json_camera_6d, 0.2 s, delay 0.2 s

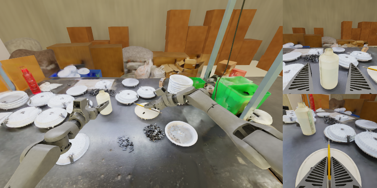R 32 90 842, -70 25 66, 52 -45 73, 8. L -276 50 729, 8 -35 93, 100 3 -7, 119. Base. Camera 586, -1 -84 -54
{"right": {"position": [0.032, 0.090, 0.842], "rotation": [-0.483, -0.855, -0.187, 0.519, -0.452, 0.725], "gripper": 0.008}, "left": {"position": [-0.276, 0.050, 0.729], "rotation": [0.005, -0.935, -0.356, 0.997, 0.033, -0.074], "gripper": 0.119}, "base": [0.000, 0.000, 0.000]}

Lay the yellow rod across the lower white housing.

{"right": {"position": [0.033, 0.093, 0.844], "rotation": [-0.484, -0.855, -0.185, 0.520, -0.451, 0.726], "gripper": 0.000}, "left": {"position": [-0.275, 0.049, 0.729], "rotation": [0.005, -0.934, -0.356, 0.997, 0.034, -0.074], "gripper": 0.120}, "base": [0.000, 0.000, 0.000]}
